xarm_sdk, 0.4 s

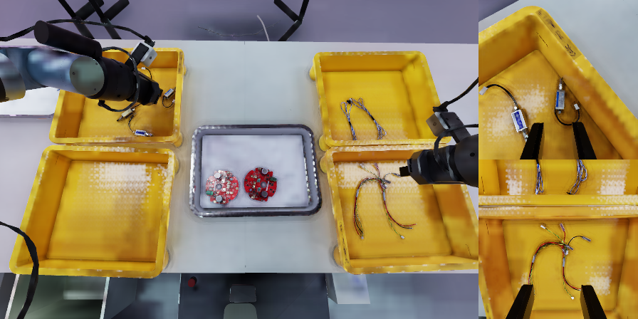R 244 -375 150, 10 1 -99, 3 -100 -1, 45. L 496 254 72, 44 -31 -85, -57 -82 1, 25. Camera 130 17 611, 29 -1 -96, 1 -100 1
right.set_servo_cartesian([244.1, -375.4, 149.8, -179.6, -6.0, 1.6])
right.set_gripper_position(850)
left.set_servo_cartesian([495.7, 254.4, 71.9, 179.6, -32.2, -34.3])
left.set_gripper_position(465)

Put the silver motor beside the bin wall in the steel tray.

left.set_servo_cartesian([501.9, 246.5, 57.6, 178.6, -31.6, -32.3])
left.set_gripper_position(470)
